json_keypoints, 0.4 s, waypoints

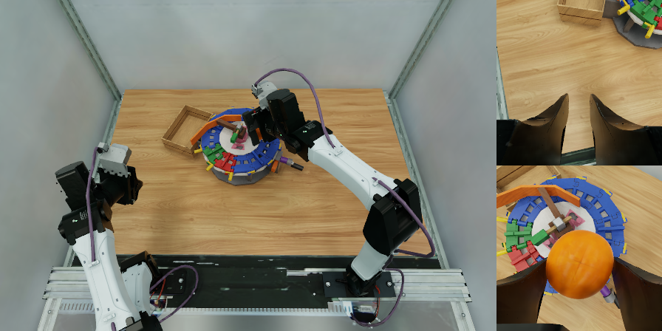R 406 -18 227, 71 45 -54, 54 -84 1, 76. L 223 330 216, 82 -18 -54, -22 -98 -2, 26. Camera -142 -3 941, 50 2 -86, 2 -100 -2
{"right": {"points": [321.0, -72.1, 291.8, 379.7, 22.9, 226.6, 432.2, -57.9, 227.4]}, "left": {"points": [124.5, 351.6, 280.7, 218.2, 307.9, 215.6, 228.5, 353.1, 216.5]}}

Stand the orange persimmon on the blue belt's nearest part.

{"right": {"points": [288.1, -37.5, 317.7, 323.1, 68.4, 256.9, 386.7, 14.8, 257.1]}, "left": {"points": [125.1, 351.8, 283.1, 217.3, 305.2, 217.7, 228.4, 351.0, 217.8]}}
